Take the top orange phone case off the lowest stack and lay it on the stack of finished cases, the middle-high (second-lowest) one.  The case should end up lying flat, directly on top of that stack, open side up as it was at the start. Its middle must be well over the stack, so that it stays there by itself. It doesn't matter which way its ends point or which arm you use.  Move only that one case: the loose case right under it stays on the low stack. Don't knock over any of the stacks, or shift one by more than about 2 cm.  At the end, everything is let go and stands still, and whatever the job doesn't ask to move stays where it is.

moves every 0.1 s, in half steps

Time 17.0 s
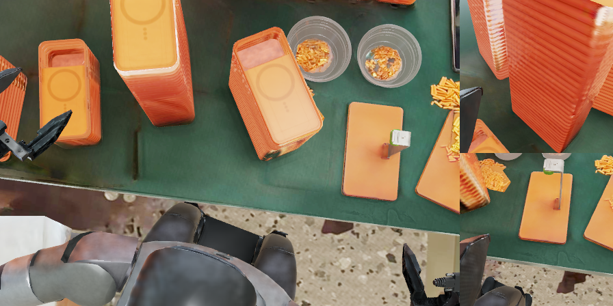C581 R571684249493561579600507503082e549660177 L445664297564529571575497434082e414677233

L508516508506512511460
L516532515513522522460
L517546523518530533460
L519552522516534535475
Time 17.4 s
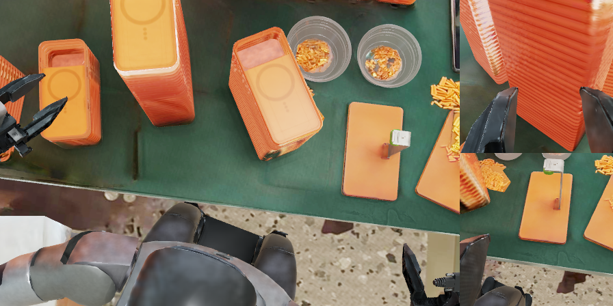C581 R571684249493561579600507503082e549660177 L447668299568530567568507427037e414679234

L517554523518536535487
L517554523518538535500
L513554524518538535500
L509556523518538535500
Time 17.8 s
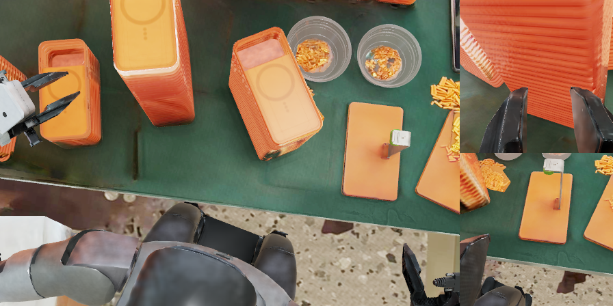C581 R571684249493561579600507503082e549660177 L450677302575538554547527416025e414681238

L507554521518540535500
L506554519518540535500
L506552517518542537500
L503550516518540537500
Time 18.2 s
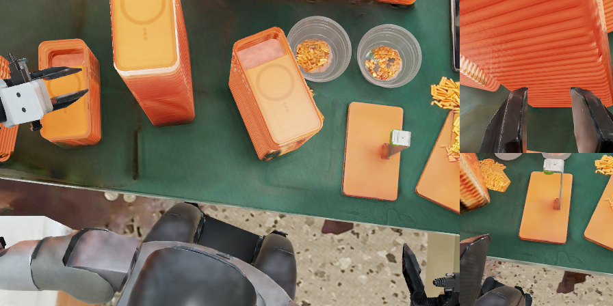C581 R571684249493561579600507503082e549660177 L451687306578549539516545412025e414681245

L499548515519540539500
L499546515517540539500e505470540
L496542511517540539500e505462540
L496538509519542539500
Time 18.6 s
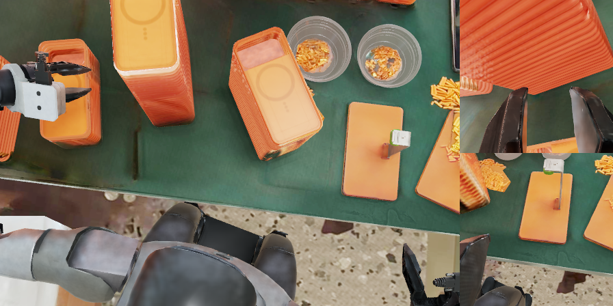C581 R571684249493561579600507503082e549660177 L450695308573563526484553417025e415677252

L492530510521540538500
L490530508519540541500
L487528505518538545500
L486524501518538545500e517448531
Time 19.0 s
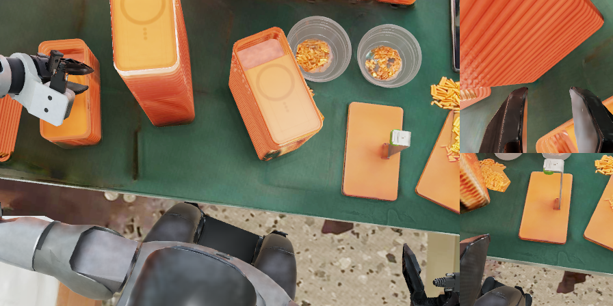C581 R571684249493561579600507503082e549660177 L449700310563575519456555429025e417673258

L484520500516538546500e520442526
L486512503518540543500
L484506503519540541500
L481508498518538543500
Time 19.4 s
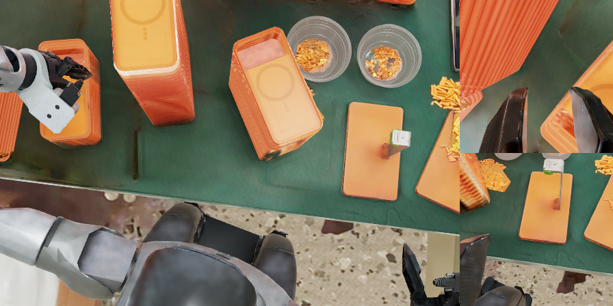C581 R571684249493561579600507503082e549660177 L445704310541590514425542450025e421663263

L479506497516538546500
L479502498516538546500
L479496498515540548500
L479492498514538546500
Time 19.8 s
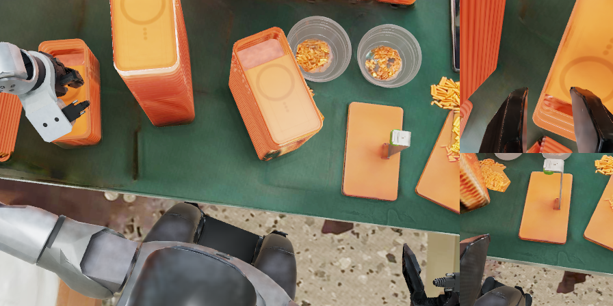C581 R571684249493561579600507503082e549660177 L441705309521597514409525468025e423660264

L479486498514540546500
L477486497513540548500
L483488498509526533500
L494490501508514517500
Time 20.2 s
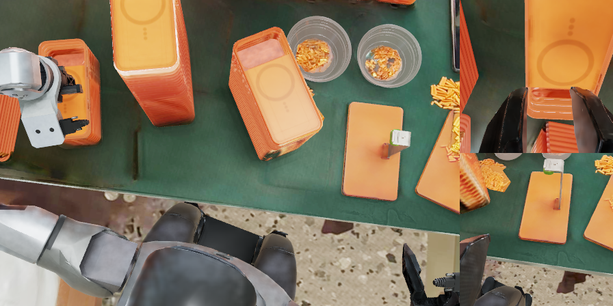C581 R571684249493561579600507503082e549660177 L436704308499598517400501490025e423659264

L501490504505504503500
L503492505
L503490505
L501492506
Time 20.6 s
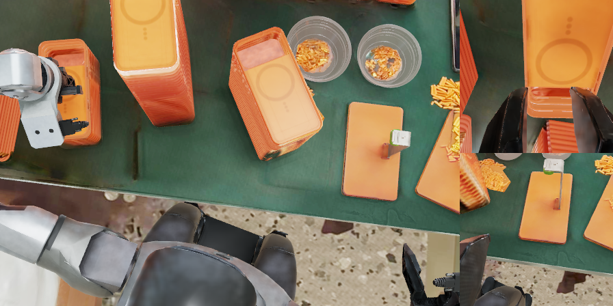C581 R571684249493561579600507503082e549660177 L436704308499598518400500491025e423659264

L501492506
L503496503
hold
hold
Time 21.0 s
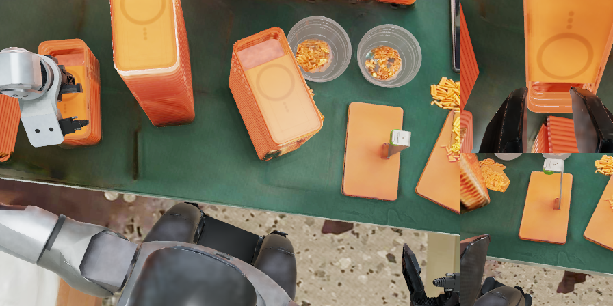C581 R571684249493561579600507503082e549660177 L437703308499598519400500491025e423659264

hold
L513528503500502500500
L526556505500504500500
L524574505
L520574508502504502500
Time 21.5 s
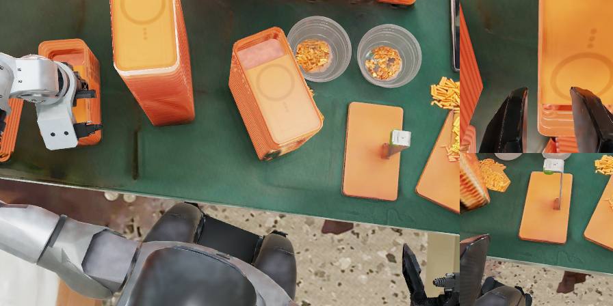C581 R571684249493561579600507503082e549660177 L440713308499598518400501493025e424658265

L512558508
L506542507
L503526505
L500518502
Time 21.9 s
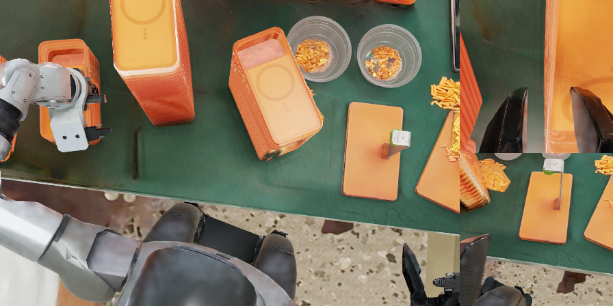C581 R571684249493561579600507503082e549660177 L441720309499598519400500494025e426657266

L498510500502500500475
L498506498500500502475
L498504498500500500488
hold
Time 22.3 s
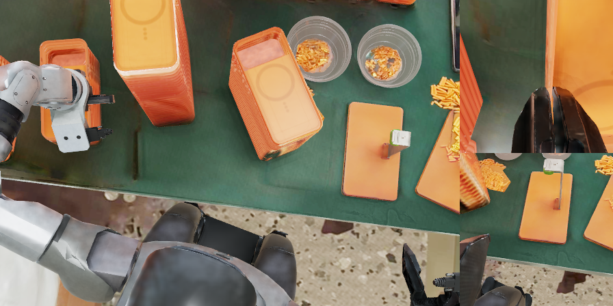C581 R571684249493561579600507503082e549660177 L442720309499598520400500494002e426657266

hold
hold
L500488492
L502474483499500496498
L511460485502504483498
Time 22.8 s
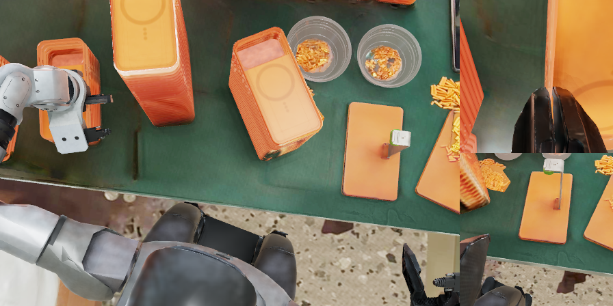C581 R571684249493561579600507503082e549660177 L442718308502598521400504493002e423660264

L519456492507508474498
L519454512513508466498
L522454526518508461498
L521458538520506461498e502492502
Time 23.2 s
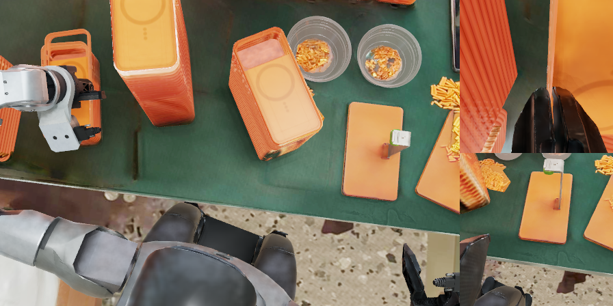C581 R571684249493561579600507503082e549660177 L446711310524593527403525498002e420667262

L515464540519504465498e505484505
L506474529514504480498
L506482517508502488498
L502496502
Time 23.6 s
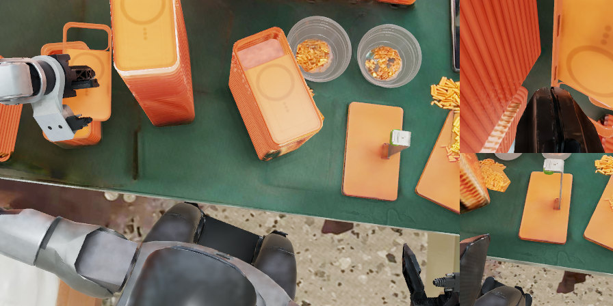C581 R571684249493561579600507503082e549660177 L447708315535588533407537501000e420665262

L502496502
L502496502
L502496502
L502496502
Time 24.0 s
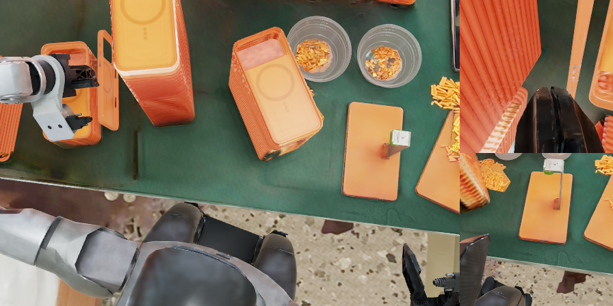C581 R571684249493561579600507503082e549660177 L447708315535588532407537501000e420664263

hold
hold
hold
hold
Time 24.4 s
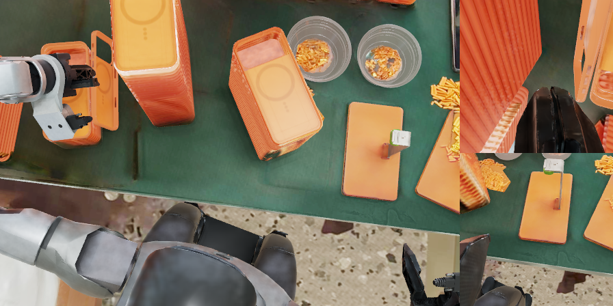C581 R571684249493561579600507503082e549660177 L447708315536588532407537501000e420665262

hold
L504520483504514501534
L508542463506528501534
L510554453504542509524
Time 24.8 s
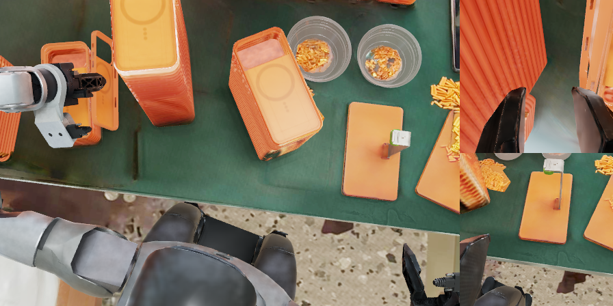C581 R571684249493561579600507503082e549660177 L448711312539586532408539507027e419670261

L508548455500548520506
L506540462497550531500e506486511
L502542463490548537500e511458514
L500532471493546541500
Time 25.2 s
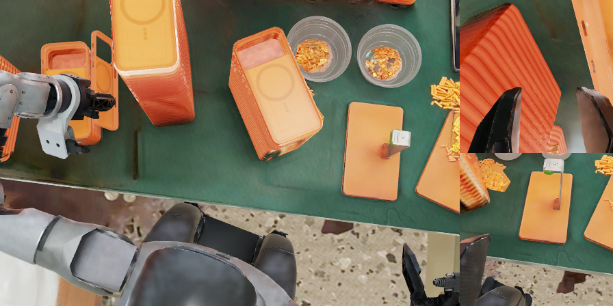C581 R571684249493561579600507503082e549660177 L450716306534591521410526534032e419670263

L503528475494542536500
L496528472496540538500
L489536468493538541500e510514525
L482538467494538546500
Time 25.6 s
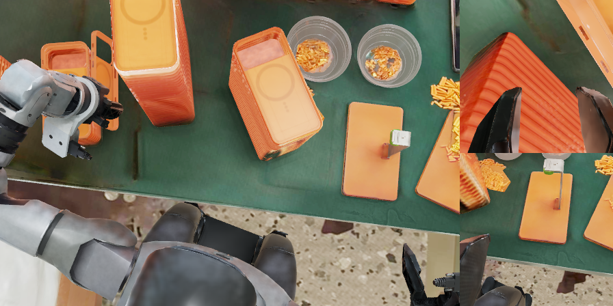C581 R571684249493561579600507503082e549660177 L453718304519597516420506559032e422667267

L484528473500540547500
L481526471502540545500
L485516477503540540500
L487514480504540538500
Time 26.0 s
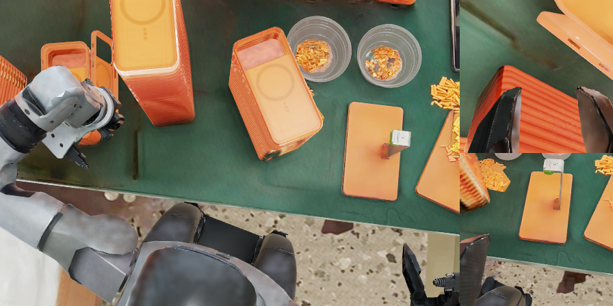C581 R571684249493561579600507503082e549660177 L452719302501598518437487577032e424667271

L484514481505538540500
L480518476500536539500
L482514473500534537500
L479514472498534535500
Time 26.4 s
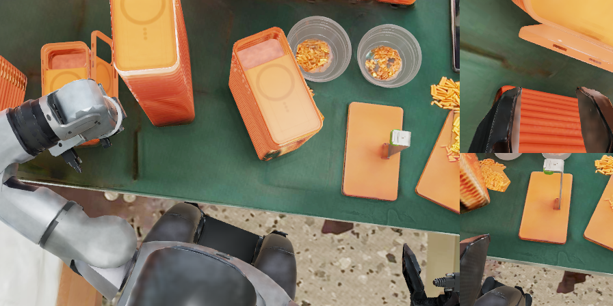C581 R571684249493561579600507503082e549660177 L451719300487596526459471586032e427663273

L481510471498536535500
L481506471498538535500
L481506469496538536500
L482510473493524524500
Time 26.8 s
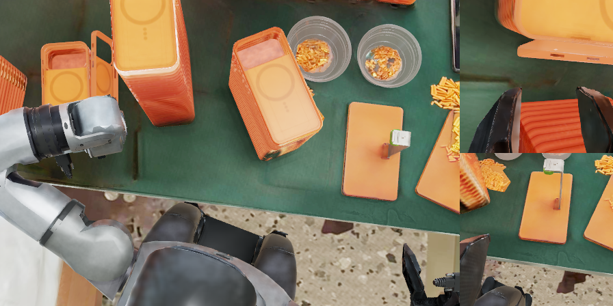C581 R571684249493561579600507503082e549660177 L449718297477592532483463592032e429659274

L486510483493512514500
L492508492495504507500
L498504498499504504500
hold
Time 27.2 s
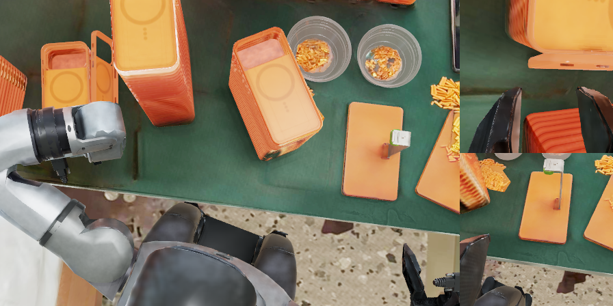C581 R571684249493561579600507503082e549660177 L448718296474592531486465593032e429659274

hold
hold
hold
hold
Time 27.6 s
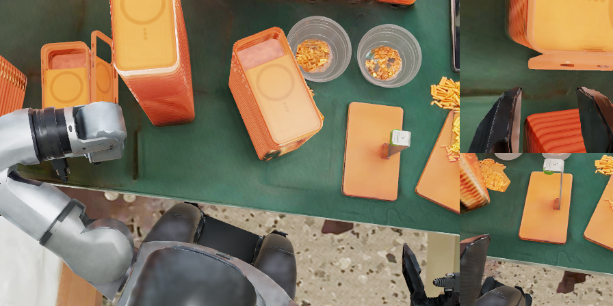C581 R571684249493561579600507503082e549660177 L448719296474591531487465593032e429659275

hold
L500532508
L502564518
L501582524
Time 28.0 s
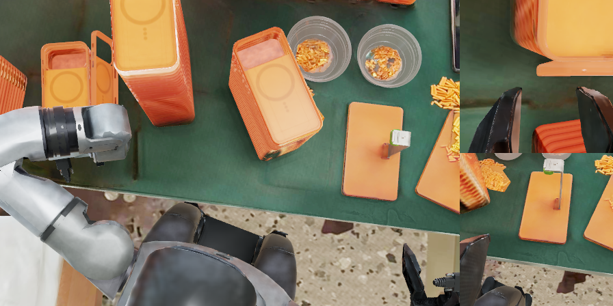C581 R571684249493561579600507503082e549660177 L447726296473592529489467594032e430661277

L501576533505498497500
L498556529505498497500
L497540523506498499500
L496522517
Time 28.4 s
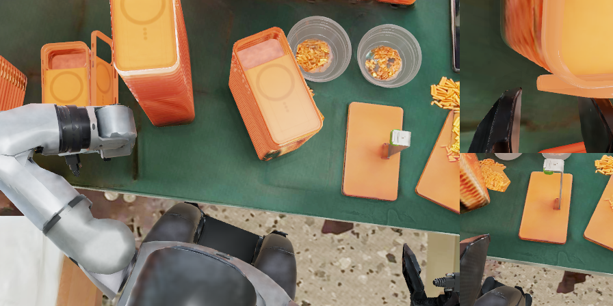C581 R571684249493561579600507503082e549660177 L447736299474592530489466594032e432666280

L494516511
L496506499498500500500
L497502484492502500500
L498496464479504505493e507484503
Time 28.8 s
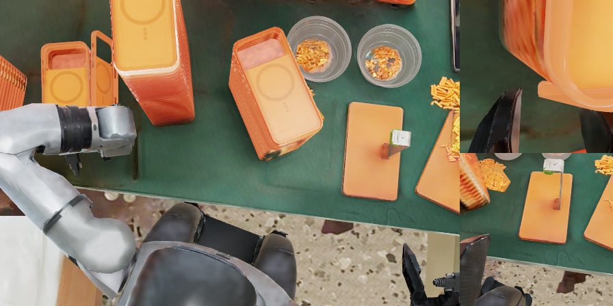C581 R571684249493561579600507503082e549660177 L447738300474592530489467594032e432667280

L497494448467508509493e512480508
L494496436457508511489
L488500429452508513493
L490496445459508511490
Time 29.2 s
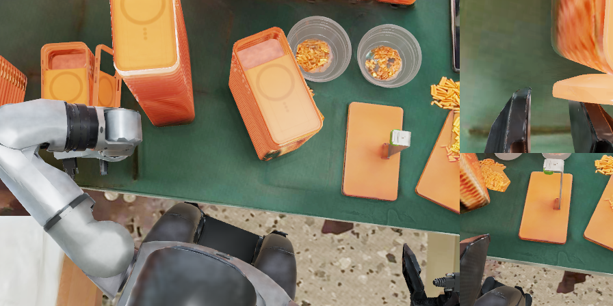C581 R571684249493561579600507503082e549660177 L446736290469595508496490599020e435664282

L493494459469508509493
L496496474481504506481
L497498488491502504484e511488506
L499500496496500501495e509490502
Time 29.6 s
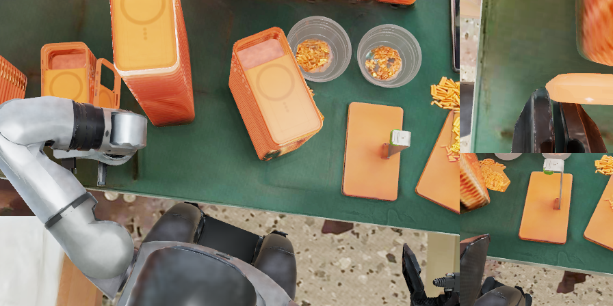C581 R571684249493561579600507503082e549660177 L446736286466594500501500600002e437663283

L499500494
L496502493
L497500497
hold
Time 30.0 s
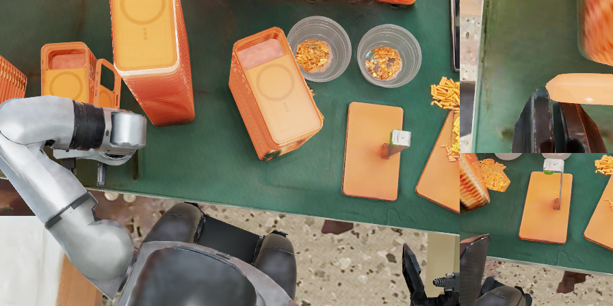C581 R571684249493561579600507503082e549660177 L446736286466594500500500600002e437662283

hold
hold
hold
L506484499503496497498
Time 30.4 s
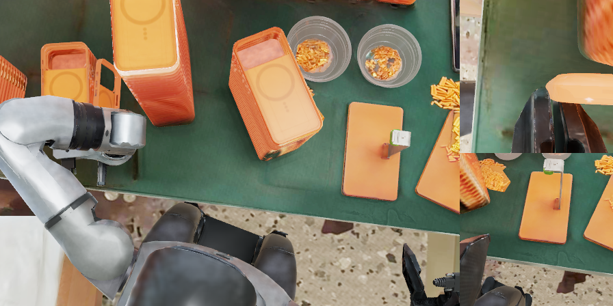C581 R571684249493561579600507503082e549660177 L446736286466594499499501600002e436662282

L512466499509492494498
L516446519523486483498
L516434535531482475498
L512430546538478469498
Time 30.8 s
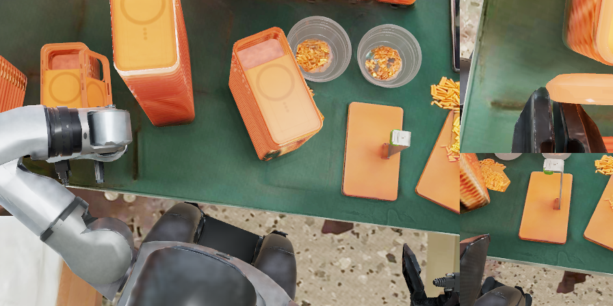C581 R571684249493561579600507503082e549660177 L447726288477597507486489598002e431659276

L513430550538480469498
L512428555540480469498
L513424557542480468498
L509420559544480468498
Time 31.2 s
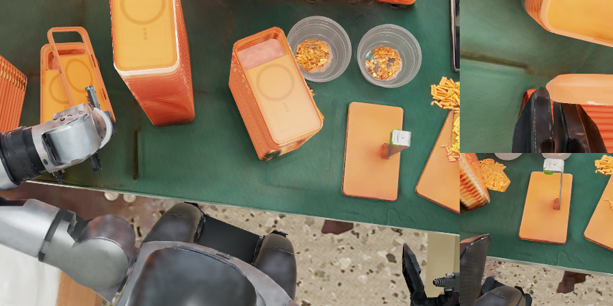C581 R571684249493561579600507503082e549660177 L449716295492597523469476592002e423659265

L509416559544478468498
L505410560544478468498
L502406557543478464498
L501436541530486477498
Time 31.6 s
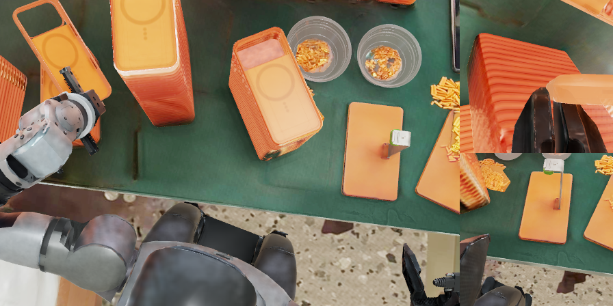C581 R571684249493561579600507503082e549660177 L450702304509589546448465578002e420662258

L498462527519494492498
L501484514508500500498
L499486513508500500498
L497488513509498502498
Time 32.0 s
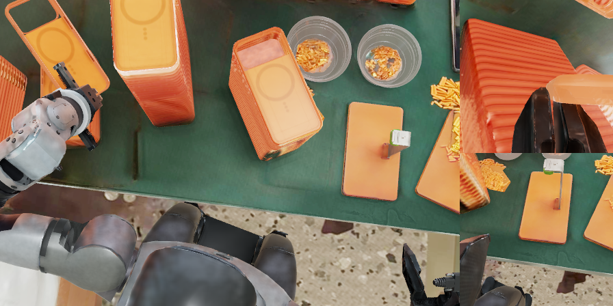C581 R571684249493561579600507503082e549660177 L451699305511587548447464576002e419663257

L497488513509498502498
L500492508
L501496504
hold
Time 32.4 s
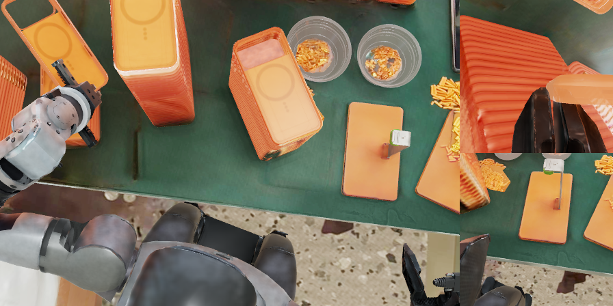C581 R571684249493561579600507503082e549660177 L450698306510586551446461575002e419663257

hold
hold
hold
L499466515513494487498
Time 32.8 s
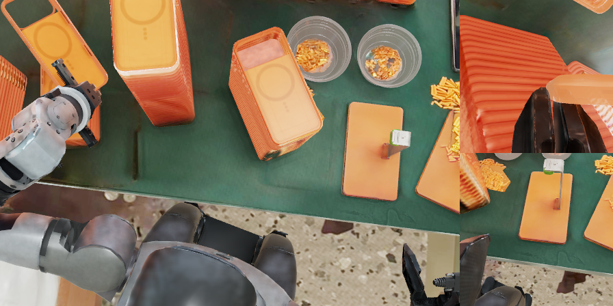C581 R571684249493561579600507503082e549660177 L450698306510585552446461574002e419663257

L496434529527486474498
L492410539535482464498
L488406538535482462498
L489402533534486460498e496496474
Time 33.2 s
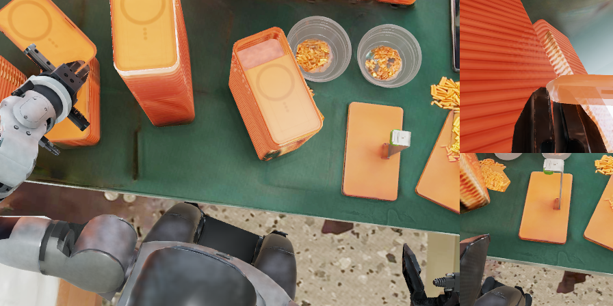C581 R571684249493561579600507503082e549660177 L449684313520570568431461561002e419665254

L487396534536486461498e496490474
L496384529538490461498
L506368527544494458498
L512380516534498460498
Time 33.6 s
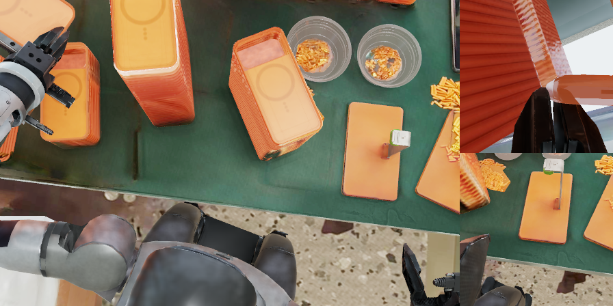C581 R571684249493561579600507503082e549660177 L448664318529548583418467547002e419663253

L520388508529500463498
L544404494520508471498
L560418485513514477498
L578442473503520487498
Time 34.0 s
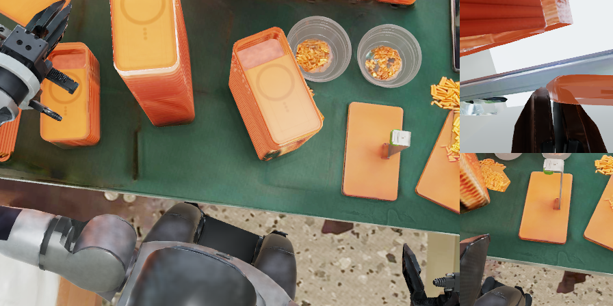C581 R571684249493561579600507503082e549660177 L454648318538532587415473546002e420660257

L585456467498524492498
L594476461493528497498
L595484458490528500498
L605496454487530505498e539466545
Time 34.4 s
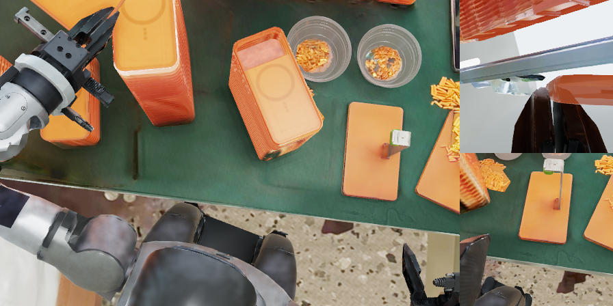C581 R571684249493561579600507503082e549660177 L470641312551530581422475558002e424653264

L608504453483530508498e542464544
L613510448483534508498
L613508444485534505498
L610528451479532509498
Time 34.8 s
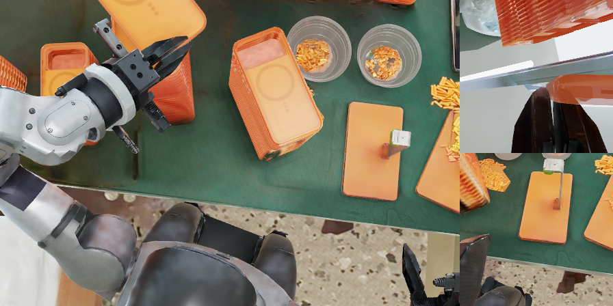C581 R571684249493561579600507503082e549660177 L493642303565541564440477576002e434646272

L610536451477530509498
L607546454477528509498
L603554457477526509498
L594570461479524505498
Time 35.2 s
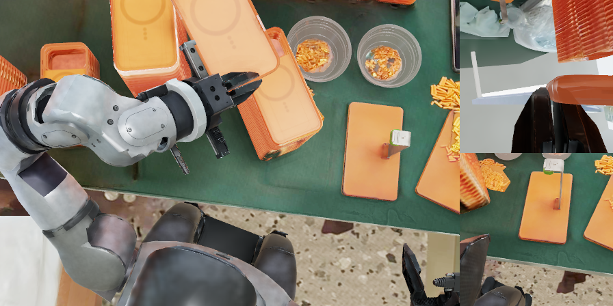C581 R571684249493561579600507503082e549660177 L513651294572553545456484588002e444644278

L588578462478522503498
L569590470482514500498e539540545
L560592474483510496498e535552546
L541596481486504493498
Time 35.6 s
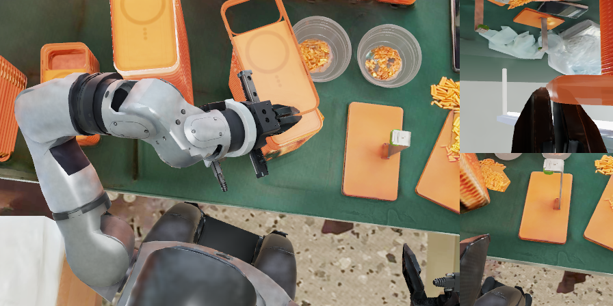C581 R571684249493561579600507503082e549660177 L525671289573561529465496594002e451651286

L532592487490500492498
L519584492494498493498
L512576497496496493498
L504550501499498494498
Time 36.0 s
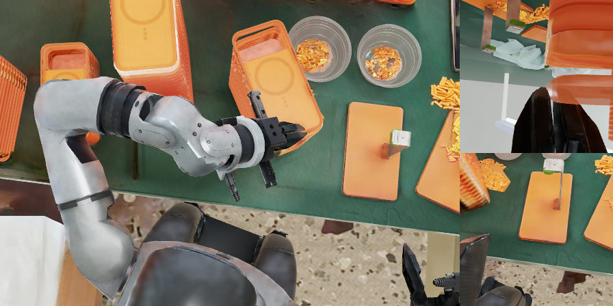C581 R571684249493561579600507503082e549660177 L528687287575561526464504593002e452661290

L502532500
L502516500e501522504
L500516498e501520504
L497510497
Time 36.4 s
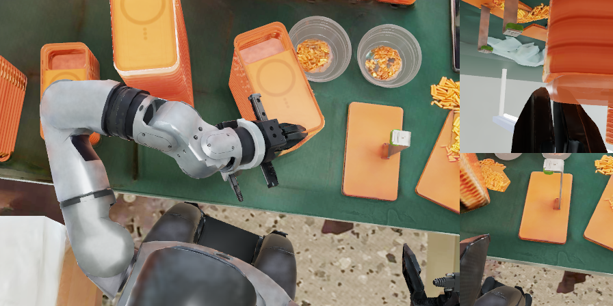C581 R571684249493561579600507503082e549660177 L529689288576558528463504593002e452665291

L495508497
L495508497
L495508495
L495508495
L495508495
L495508497
L495506497
L497506497
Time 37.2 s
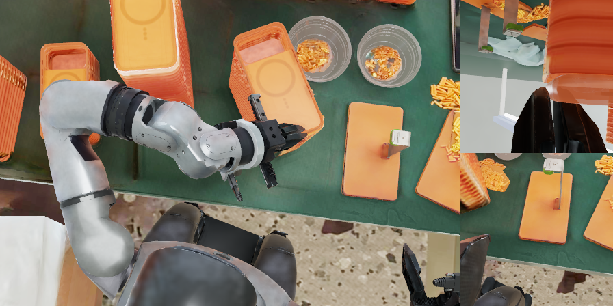C581 R571684249493561579600507503082e549660177 L529690288577558528464504593002e452665291

L498506498
L498504498
L498504498
L498504498
L498504498
L500504498
hold
L500504500
L500504498
L500504498
L500502498500500502520
L500500498500500502520
L498488500500498500515
L496476511
